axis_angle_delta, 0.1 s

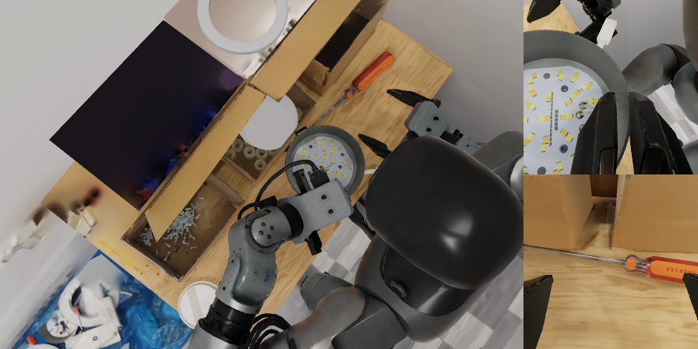R 161 -142 65, 93 16 -34, 16 -99 -2, 82. L 117 11 144, -30 -76 -57, -92 40 -5, 7. Camera 133 164 1010, 11 -11 -99, -73 -69 0

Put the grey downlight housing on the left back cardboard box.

right position: 0.0 0.0 0.0
left position: 5.2 0.0 3.6; rotation: -0.07 -0.10 0.99 11.7; gripper: 0.0
